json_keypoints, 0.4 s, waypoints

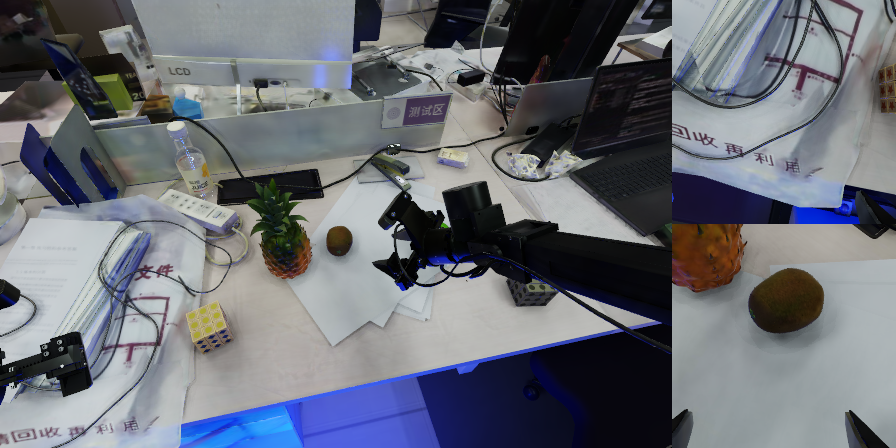R 422 -140 93, 53 55 -65, 72 -69 0, 74. L 256 345 185, 41 8 -91, 18 -98 0, 87. Camera 75 25 603, 64 -12 -76, -19 -98 0
{"right": {"points": [358.8, -206.0, 171.0, 388.0, -108.0, 92.7, 455.7, -172.6, 93.0]}, "left": {"points": [206.6, 335.7, 294.2, 265.6, 292.7, 185.1, 246.1, 397.7, 185.4]}}

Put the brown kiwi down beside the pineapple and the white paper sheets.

{"right": {"points": [437.7, -212.1, 170.7, 422.1, -107.9, 93.2, 519.0, -146.7, 91.8]}, "left": {"points": [206.7, 335.7, 294.5, 265.8, 292.2, 185.3, 246.1, 398.1, 185.7]}}
